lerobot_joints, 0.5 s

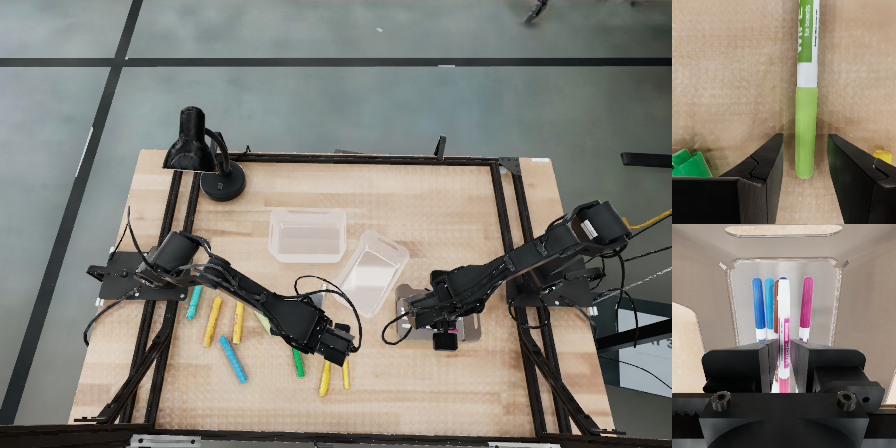R joints 20 93 53 -49 0 23, -92 -216 37, 0 0 -100, -100 4 0, 9. L joints -23 122 86 -52 -13 -105, -126 75 15, 20 -11 -97, -16 -98 8, 22. Camera -321 27 1023, 43 0 -90, 2 -100 1
{"right_j1.pos": 20.5, "right_j2.pos": 92.6, "right_j3.pos": 52.6, "right_j4.pos": -49.2, "right_j5.pos": 0.0, "right_j6.pos": 22.8, "right_grip.pos": 12, "left_j1.pos": -22.7, "left_j2.pos": 121.9, "left_j3.pos": 86.1, "left_j4.pos": -51.9, "left_j5.pos": -12.7, "left_j6.pos": -104.5, "left_grip.pos": 27}

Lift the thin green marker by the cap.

{"right_j1.pos": 20.4, "right_j2.pos": 91.6, "right_j3.pos": 53.7, "right_j4.pos": -51.1, "right_j5.pos": 0.0, "right_j6.pos": 23.2, "right_grip.pos": 30, "left_j1.pos": -22.6, "left_j2.pos": 121.4, "left_j3.pos": 86.7, "left_j4.pos": -53.3, "left_j5.pos": -12.7, "left_j6.pos": -104.4, "left_grip.pos": 0}
